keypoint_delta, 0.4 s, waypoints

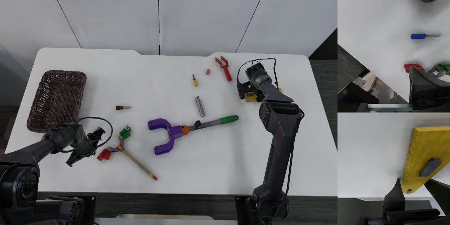R 461 887 498, 49 87 5, -10 0 99, 62. L -274 837 208, 0 100 0, 63 0 78, 0. Camera 903, 2 91 41, 100 -3 0

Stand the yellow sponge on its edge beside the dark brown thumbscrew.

R500500500494500552505499450 L500500500500500500500500500
